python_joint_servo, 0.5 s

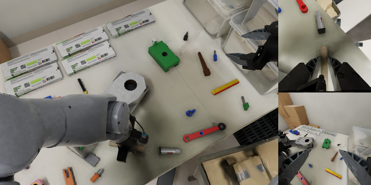R joints 13 35 -12 -119 66 32 32, 353 -405 295, 77 30 -56, 37 -93 1, 82. L joints -16 -96 58 -91 -63 4 -27, 302 -52 23, -16 -21 -96, -77 63 -1, 19. Camera 117 23 809, 41 -21 -89, -47 -89 0
right.servo_j([0.221, 0.608, -0.213, -2.083, 1.146, 0.555, 0.555])
right.gripper.move(0.082)
left.servo_j([-0.272, -1.670, 1.010, -1.587, -1.106, 0.070, -0.480])
left.gripper.move(0.019)

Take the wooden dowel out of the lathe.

left.servo_j([-0.248, -1.676, 1.020, -1.571, -1.098, 0.065, -0.470])
left.gripper.move(0.000)
